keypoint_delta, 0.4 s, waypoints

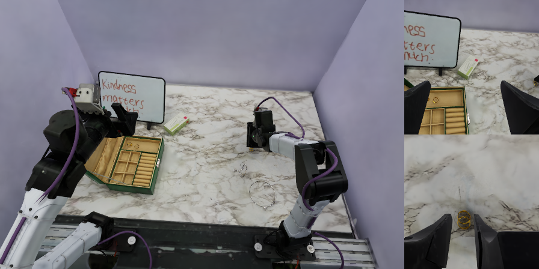R 244 858 565, -1 76 66, 100 1 1, 29. L -219 536 442, 25 14 96, 95 -23 -22, 87. Camera 900, 2 82 57, 100 -3 0

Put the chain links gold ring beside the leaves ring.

R499523500497511486506511486 L500500500
